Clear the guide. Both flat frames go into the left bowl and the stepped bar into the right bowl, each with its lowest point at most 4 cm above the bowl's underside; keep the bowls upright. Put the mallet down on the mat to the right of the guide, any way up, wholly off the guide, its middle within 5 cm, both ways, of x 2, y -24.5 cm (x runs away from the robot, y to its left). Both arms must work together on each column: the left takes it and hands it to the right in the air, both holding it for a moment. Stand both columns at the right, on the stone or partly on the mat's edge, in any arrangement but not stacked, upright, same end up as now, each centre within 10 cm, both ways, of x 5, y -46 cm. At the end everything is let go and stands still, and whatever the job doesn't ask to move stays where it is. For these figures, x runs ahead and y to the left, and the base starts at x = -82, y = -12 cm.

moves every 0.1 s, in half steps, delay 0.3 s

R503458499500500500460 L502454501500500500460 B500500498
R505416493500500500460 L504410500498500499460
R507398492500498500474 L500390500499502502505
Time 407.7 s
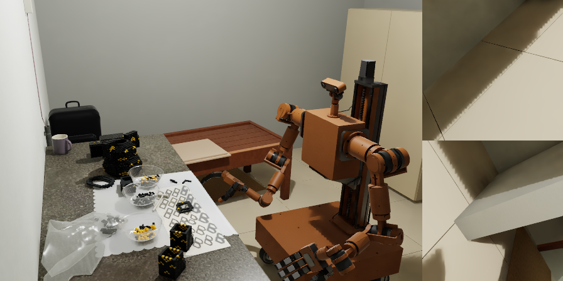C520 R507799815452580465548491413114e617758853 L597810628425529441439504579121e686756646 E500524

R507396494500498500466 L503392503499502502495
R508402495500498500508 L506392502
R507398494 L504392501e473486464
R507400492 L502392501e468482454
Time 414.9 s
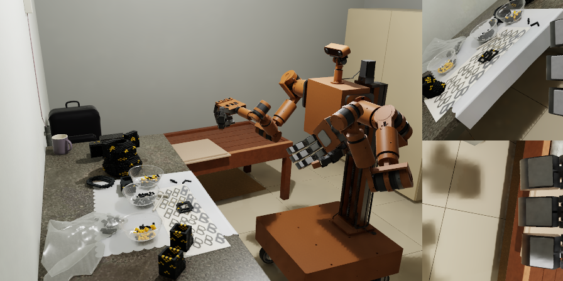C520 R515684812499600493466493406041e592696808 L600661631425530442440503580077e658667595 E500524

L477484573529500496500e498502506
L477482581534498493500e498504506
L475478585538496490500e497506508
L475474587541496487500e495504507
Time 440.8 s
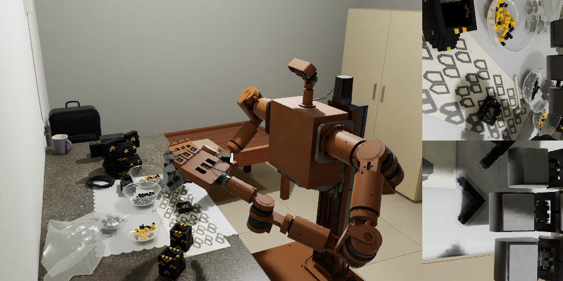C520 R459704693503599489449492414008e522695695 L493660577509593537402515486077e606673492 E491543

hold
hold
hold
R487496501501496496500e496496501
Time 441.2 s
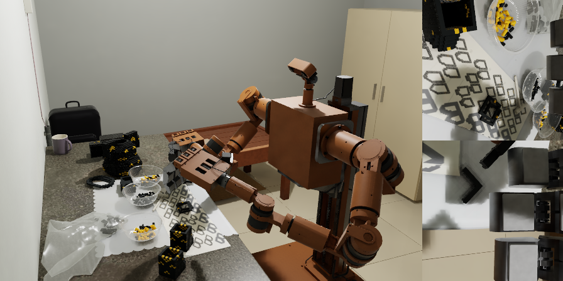C520 R463694691502599488450491414008e521693691 L493660577509593537402515486077e606673492 E491543

R460492503504488487500e481490501
R424486503507478475500e466480503
R396484501509468469500e453470505
R378482498507462469500e446466505
R375480493502460471500e448462506
R385480488498462477500e452462507
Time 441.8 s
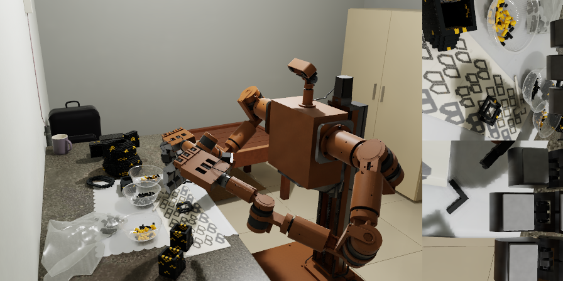C520 R453692691515599493460500408008e517690692 L493660577509593537402515486077e606673492 E491543

R408484486497470482500e461468505
R443488490496480491500e476478504
R476494495499492498500e491492502
R494498498
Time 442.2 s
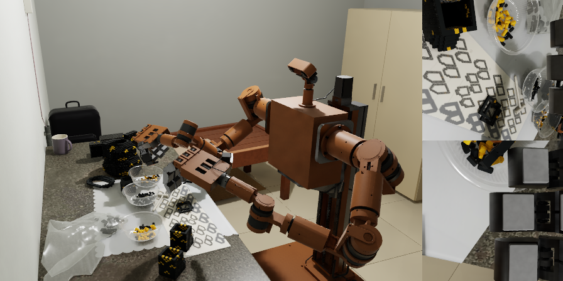C520 R429688689535594502487507401008e508684693 L493660577509593537402515486077e606673492 E491543

hold
hold
hold
R500528500e507512506
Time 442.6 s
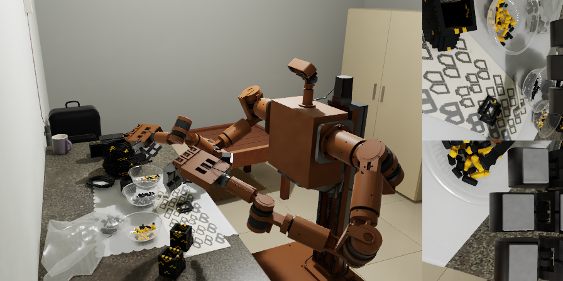C520 R424687689537593504493507400008e505682694 L493660577509593537402515486077e606673492 E491543

R500580500e520532518
R501594502e524536519
R503550503e514518510
R502512501
hold
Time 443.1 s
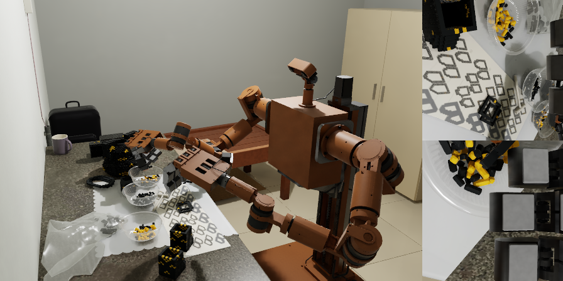C520 R423697688537593503493506400008e507685695 L493660577509593537402515486077e606673492 E491543

hold
hold
R501496498500500500521
R501492498500500500521
R499494498500500500506
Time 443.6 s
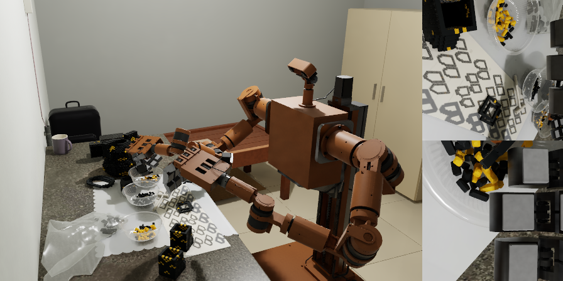C520 R424702688538592503493506400008e508687696 L493660577509593537402515486077e606673492 E491543

hold
R500488500
R500476500
R500444500
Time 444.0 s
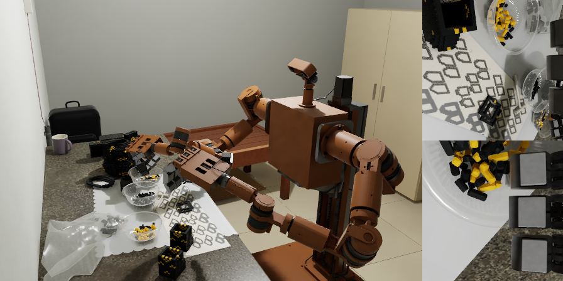C520 R423701688538593503493506400027e508686696 L493660577509593537402515486077e606673492 E491543

R500416500
R499404498499500502516
R499404498499500502516
R498444499498500501505
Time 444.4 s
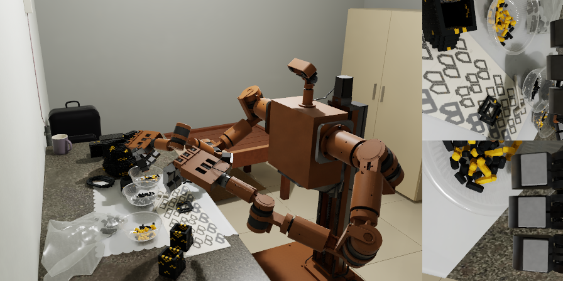C520 R424690688538592504493507400028e506682694 L493660577509593537402515486077e606673492 E491543

R498484499
hold
hold
hold
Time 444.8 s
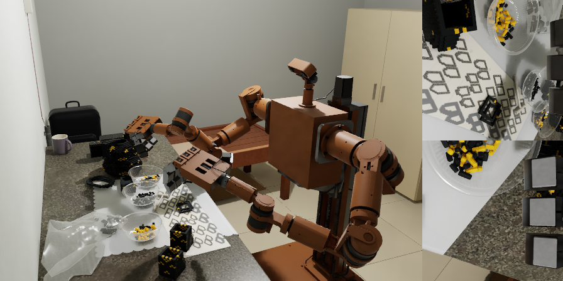C520 R423678688537593504493507400044e502677692 L493660577509593537402515486077e606673492 E491543

R509506492501502502500e505502497
R530522469504504509500e521514492
R554542441503506518500e542530483
R577554420502504528500e560540480
R595556409502502538500e573546479
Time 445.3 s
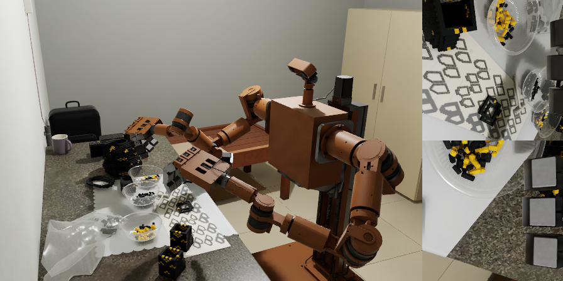C520 R426680686534594503491506401044e505679691 L493660577509593537402515486077e606673492 E491543

R604548407499500546500e576544480
R606534412494496548500e578538483
R599520424491492547500e570532487
R582508440491492537500e557522491
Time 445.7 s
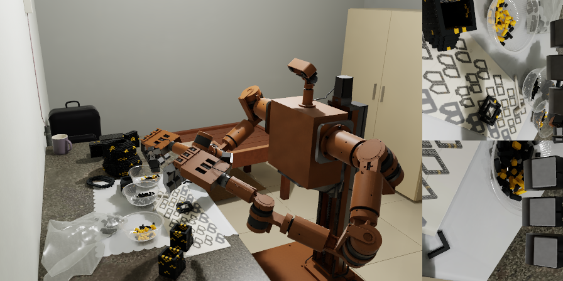C520 R444691668508600502487503401044e517687687 L493660577509593537402515486077e606673492 E491543

R552502465493494523500e535512493
R520500487497498510500e513504498
R503500497
hold
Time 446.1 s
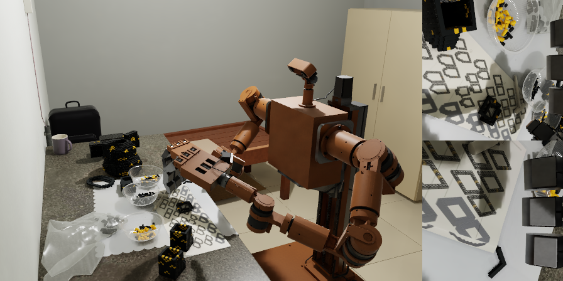C520 R460694655481598496493494400044e528692685 L493660577509593537402515486077e606673492 E491543

hold
hold
hold
R492510498501500498500e500498500
